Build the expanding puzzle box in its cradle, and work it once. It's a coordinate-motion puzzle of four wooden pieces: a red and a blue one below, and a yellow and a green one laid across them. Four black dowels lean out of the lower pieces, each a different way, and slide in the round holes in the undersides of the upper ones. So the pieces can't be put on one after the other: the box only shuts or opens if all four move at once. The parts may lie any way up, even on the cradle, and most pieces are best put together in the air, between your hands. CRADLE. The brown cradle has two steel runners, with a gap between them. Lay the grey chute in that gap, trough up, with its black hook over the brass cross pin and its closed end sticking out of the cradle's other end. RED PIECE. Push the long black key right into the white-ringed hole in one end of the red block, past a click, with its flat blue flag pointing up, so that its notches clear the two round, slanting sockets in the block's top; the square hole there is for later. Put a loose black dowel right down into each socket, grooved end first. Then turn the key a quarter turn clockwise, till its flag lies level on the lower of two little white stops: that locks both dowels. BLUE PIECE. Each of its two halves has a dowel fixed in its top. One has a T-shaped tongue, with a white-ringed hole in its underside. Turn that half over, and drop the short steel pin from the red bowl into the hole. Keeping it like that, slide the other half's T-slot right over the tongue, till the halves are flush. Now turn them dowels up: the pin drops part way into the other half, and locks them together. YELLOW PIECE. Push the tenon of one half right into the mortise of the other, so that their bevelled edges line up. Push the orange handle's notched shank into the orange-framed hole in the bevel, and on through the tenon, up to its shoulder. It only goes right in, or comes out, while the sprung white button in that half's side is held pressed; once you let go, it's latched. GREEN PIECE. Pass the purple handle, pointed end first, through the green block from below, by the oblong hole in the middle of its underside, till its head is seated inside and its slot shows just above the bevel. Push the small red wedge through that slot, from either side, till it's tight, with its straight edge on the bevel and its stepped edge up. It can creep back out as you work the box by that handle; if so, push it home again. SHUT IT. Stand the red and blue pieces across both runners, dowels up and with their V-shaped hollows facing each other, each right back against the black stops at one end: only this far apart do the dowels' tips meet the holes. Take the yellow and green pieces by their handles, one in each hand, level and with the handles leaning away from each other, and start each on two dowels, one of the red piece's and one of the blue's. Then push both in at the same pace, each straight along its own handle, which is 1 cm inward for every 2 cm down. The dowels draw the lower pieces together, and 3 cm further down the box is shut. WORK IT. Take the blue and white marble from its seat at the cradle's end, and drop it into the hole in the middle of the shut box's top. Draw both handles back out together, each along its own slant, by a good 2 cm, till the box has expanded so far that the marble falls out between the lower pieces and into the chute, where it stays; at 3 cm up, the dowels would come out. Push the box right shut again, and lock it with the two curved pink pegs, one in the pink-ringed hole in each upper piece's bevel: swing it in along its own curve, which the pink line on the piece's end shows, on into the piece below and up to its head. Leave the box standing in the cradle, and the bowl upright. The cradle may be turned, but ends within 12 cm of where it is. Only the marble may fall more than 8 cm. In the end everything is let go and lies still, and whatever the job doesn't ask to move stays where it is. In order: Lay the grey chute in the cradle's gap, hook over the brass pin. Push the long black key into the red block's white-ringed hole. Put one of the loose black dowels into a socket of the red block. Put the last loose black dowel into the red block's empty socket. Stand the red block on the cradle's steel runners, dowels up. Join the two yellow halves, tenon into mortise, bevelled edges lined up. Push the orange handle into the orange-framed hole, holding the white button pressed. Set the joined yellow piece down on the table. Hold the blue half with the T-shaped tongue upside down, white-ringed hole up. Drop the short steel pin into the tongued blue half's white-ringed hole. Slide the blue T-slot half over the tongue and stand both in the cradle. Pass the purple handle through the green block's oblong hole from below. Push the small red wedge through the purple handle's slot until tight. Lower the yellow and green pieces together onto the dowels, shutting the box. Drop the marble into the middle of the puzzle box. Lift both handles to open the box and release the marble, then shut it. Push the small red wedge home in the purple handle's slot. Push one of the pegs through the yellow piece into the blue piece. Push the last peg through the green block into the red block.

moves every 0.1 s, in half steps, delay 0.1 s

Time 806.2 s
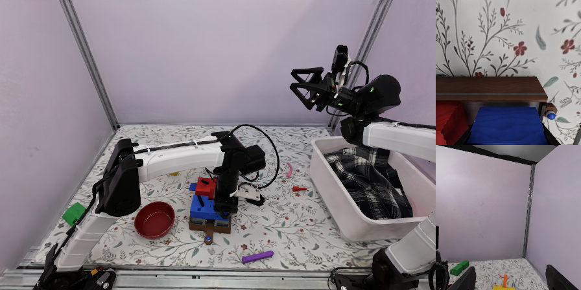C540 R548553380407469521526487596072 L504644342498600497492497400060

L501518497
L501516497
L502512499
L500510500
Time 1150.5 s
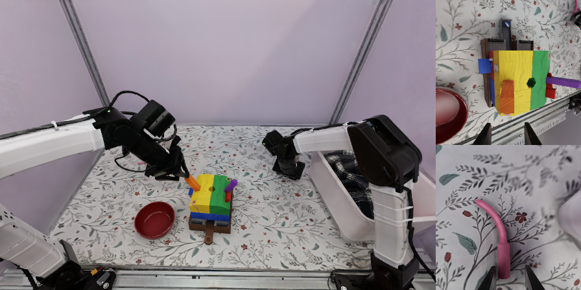C540 R572659391535586537584489447030 L473615347548586518588453491034

R495508512505500504500
R494506510505500504500
R494504510
R494504510
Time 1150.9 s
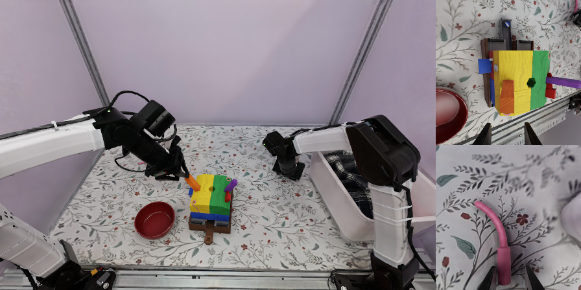C540 R573660391535586538584489446030 L473615347548586518588453491034

R493502508
R493502508
R493502508
R493502508
R493502508
R495502507
R496502505
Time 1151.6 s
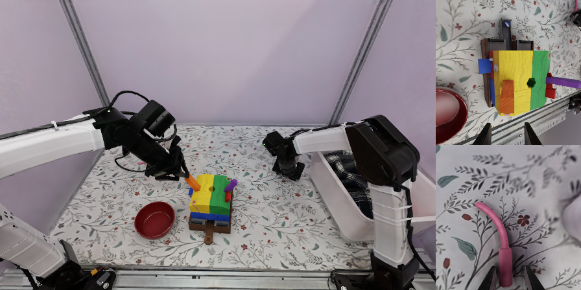C540 R572660392535586538584490446030 L473615347548586518588453491034

R497500504
hold
R498500501498500501470
R498500501498498501470
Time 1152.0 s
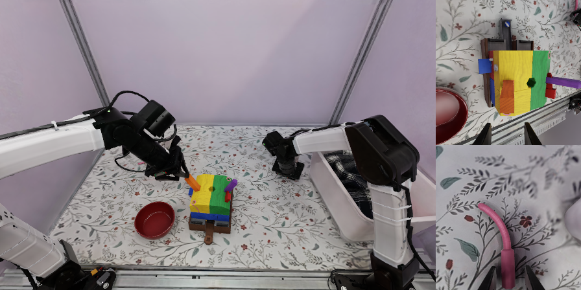C540 R572660392534585539584491446023 L473615347548586518588453491034

R498500501498498501484
R498500501499500503489
R497500499501500502489
R497500499501500502489
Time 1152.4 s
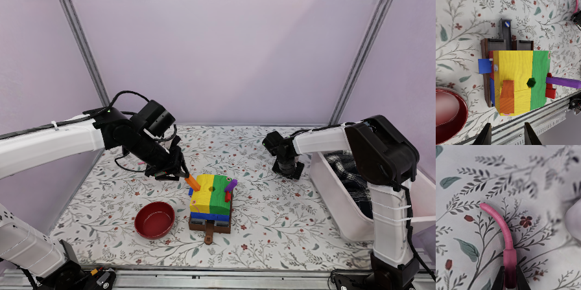C540 R572660392534585539584491447012 L473615347548586518588453491034

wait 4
R495494498
R491488496498496501490
R478478494500492500490
R471470493500488500490
R450462489500480500490
R432454485501474502490
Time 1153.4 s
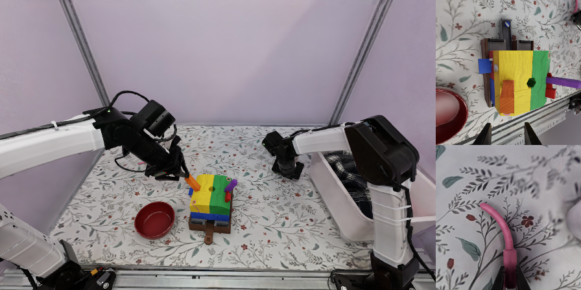C540 R572660393534585539584491447012 L473615347548586518588453491034

R419456486503470501490
R421458489502470503490
R432460497505476504490
R443468500504480507490
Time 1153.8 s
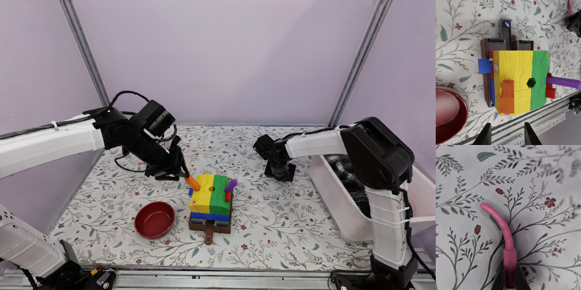C540 R563660389531585542590488458012 L473615347548586518588453491034

R451474502504484507490
R453476501504484507490
R456478504505488509490
R460482506505490509490
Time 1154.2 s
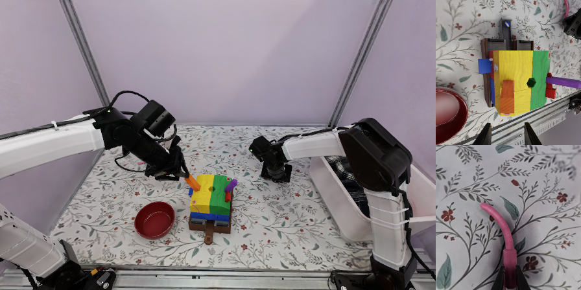C540 R558660388529585544593486466012 L473615347548586518588453491034

R464488506505492509490
R466494505503492510490
R468498504502492508490
R471502502501492506490
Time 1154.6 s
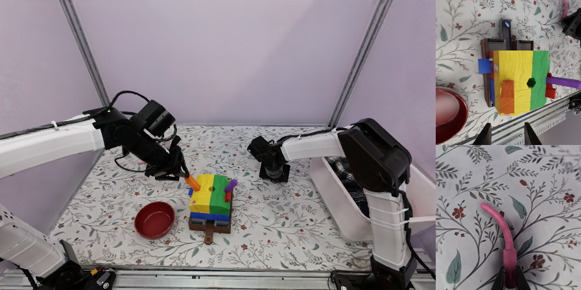C540 R556659389527585546594488467012 L473615347548586518588453491034

R475504500501494506490
R477506499498494505490
R480506497498494505490
R481506495497494504490
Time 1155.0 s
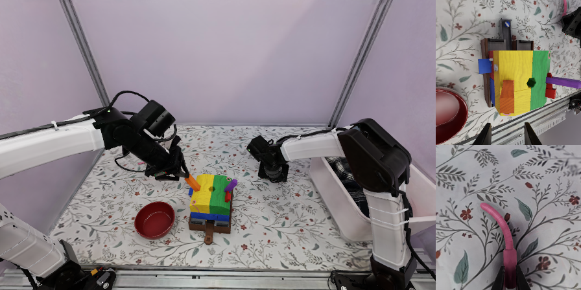C540 R555659389525584547594490468012 L473615347548586518588453491034

R481504495497496504490
R483504494497496504490
R483504494497496504490
R483504494497496504490
R483504494497496504490
R483504494497496504490
R485504494
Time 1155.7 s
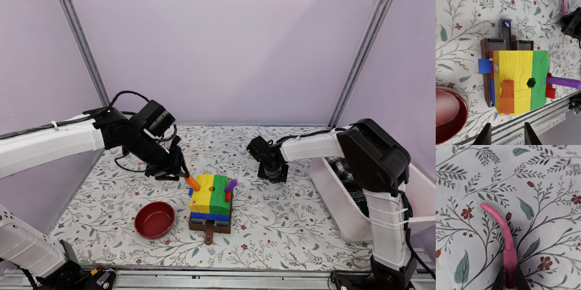C540 R554660389525584547594490469012 L473615347548586518588453491034

R489502497
R494500501
R497498504
R497498504
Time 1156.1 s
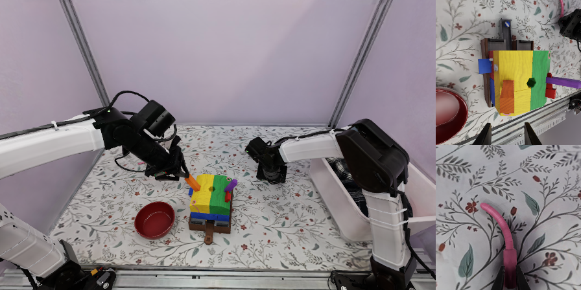C540 R553660388524585547595490470012 L473615347548586518588453491034

R497498504
R497498504
R497498504
R497498504
R497498504
R497498504
R497498504
R497498504
R497498504
R497498504
R497498504
R497498504
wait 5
R502498499500500500516
R502498499500500500516
